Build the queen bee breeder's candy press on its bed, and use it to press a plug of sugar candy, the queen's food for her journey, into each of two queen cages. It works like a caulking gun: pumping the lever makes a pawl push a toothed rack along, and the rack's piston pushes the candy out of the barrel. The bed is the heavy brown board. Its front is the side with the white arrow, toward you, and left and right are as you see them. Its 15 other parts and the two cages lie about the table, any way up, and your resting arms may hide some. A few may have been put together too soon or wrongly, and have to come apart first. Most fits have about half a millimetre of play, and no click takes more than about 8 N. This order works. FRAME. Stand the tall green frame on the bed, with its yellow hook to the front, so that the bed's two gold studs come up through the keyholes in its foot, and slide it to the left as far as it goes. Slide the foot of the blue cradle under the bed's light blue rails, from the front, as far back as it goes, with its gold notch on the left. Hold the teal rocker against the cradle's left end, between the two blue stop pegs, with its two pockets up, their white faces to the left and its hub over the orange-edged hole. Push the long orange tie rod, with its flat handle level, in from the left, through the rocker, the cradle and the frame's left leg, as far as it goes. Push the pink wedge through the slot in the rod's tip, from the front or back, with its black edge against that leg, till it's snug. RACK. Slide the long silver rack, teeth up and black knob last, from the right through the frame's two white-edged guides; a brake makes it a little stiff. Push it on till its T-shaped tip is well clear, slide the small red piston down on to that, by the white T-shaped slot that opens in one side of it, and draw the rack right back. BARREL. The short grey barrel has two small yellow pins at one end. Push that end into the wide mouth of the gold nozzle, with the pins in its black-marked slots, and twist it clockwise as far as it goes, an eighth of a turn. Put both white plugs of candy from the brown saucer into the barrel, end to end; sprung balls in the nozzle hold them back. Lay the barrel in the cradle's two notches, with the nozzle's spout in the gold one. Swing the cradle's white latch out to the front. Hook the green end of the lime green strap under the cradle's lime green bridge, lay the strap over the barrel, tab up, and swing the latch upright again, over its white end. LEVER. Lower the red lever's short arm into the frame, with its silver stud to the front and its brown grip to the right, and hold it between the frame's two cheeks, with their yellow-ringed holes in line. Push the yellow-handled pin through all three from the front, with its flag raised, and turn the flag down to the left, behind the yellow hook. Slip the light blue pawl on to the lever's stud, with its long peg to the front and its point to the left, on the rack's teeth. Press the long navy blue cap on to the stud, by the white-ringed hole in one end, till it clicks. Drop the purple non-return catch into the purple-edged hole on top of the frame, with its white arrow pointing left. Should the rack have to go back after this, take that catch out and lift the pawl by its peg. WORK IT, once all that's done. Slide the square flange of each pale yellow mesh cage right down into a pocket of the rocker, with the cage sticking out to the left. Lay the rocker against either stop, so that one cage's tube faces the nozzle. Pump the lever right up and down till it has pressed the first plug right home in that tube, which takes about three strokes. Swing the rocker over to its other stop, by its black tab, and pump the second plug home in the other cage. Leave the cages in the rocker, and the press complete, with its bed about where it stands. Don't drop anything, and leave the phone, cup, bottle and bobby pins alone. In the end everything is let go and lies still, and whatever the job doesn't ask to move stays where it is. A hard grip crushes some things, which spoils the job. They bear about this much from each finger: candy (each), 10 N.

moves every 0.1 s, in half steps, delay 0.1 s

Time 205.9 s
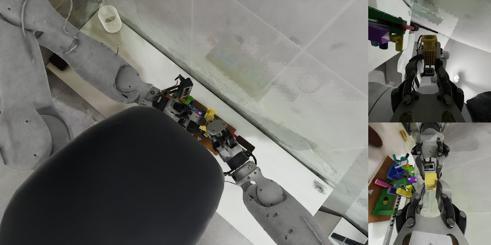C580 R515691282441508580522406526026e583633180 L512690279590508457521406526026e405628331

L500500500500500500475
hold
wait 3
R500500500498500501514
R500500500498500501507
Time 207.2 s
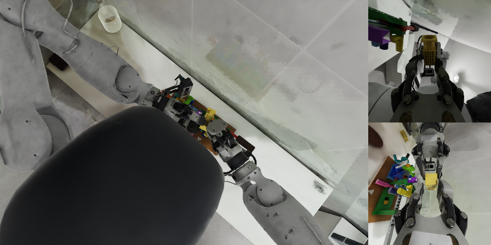C580 R515691281441509580522406527034e582633178 L511690279589508455521405524025e405628331

R539498452494496495500 L480514527539540496490
R543498447490490490500 L469516532547548493490
R565502436486484483500 L459520539553548494490e490476493
R582512426478478476500 L448522537554548496490e484478492
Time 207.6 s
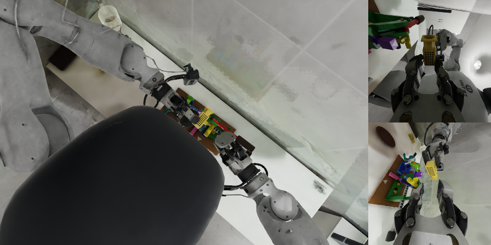C580 R522692270436517575515407534034e579632163 L505693282571521433519402489025e405622330

R595514427480484475500 L446518541553546494490
R596514428482488476500e460522418 L442520542554546496490
R595518427482492478500e469488451 L442522546553546499490
R596518431482496478500 L446522551553546499490
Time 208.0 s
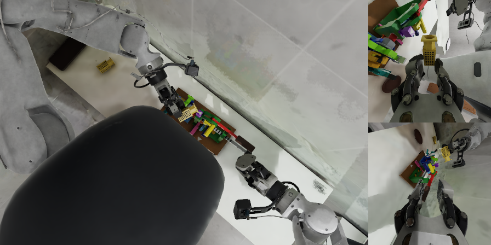C580 R539697253431539561495414550034e572631147 L492698289546548425505415448025e403617328

R596526424477496475500 L451522552556544499490e490480490
R593530421474498474500 L451524552556544499490e486486491
R587528425474502474500 L465522555554544500490
R579526431475504476500 L473524559556542502490
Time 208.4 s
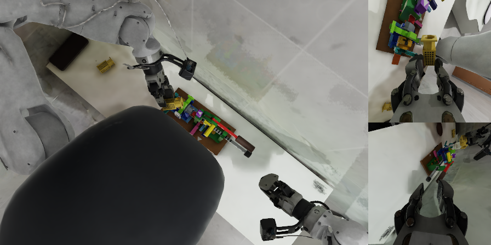C580 R557702237438559551480425563034e568618147 L480704301522577440483443420025e403611326

R559518448479504481500 L486524562556542502490
R542512462481506484500 L494526561556542502490
R522506482490504490500 L501526546554540503490
R507502493 L501524529551536505490e528492502
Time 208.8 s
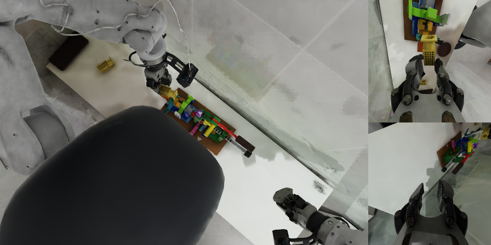C580 R568705228448573543473437573034e565610148 L477710315505596474457478412025e408607325

L499520513540528504490e524498502
L499518498527522503490
L499510496514512502490
L498504494
